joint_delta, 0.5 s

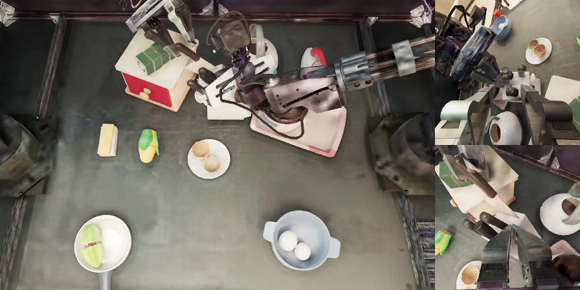R joints 1 10 20 -60 47 97, 135 -12 149, 65 40 -65, 53 -85 0, 0. L joints 46 14 7 -55 80 -14, 165 65 202, -57 -59 -57, -5 71 -70, 36. Camera -305 7 779, 40 -2 -92, -1 -100 1

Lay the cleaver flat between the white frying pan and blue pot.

R499507500512502494500 L491514505497497509501
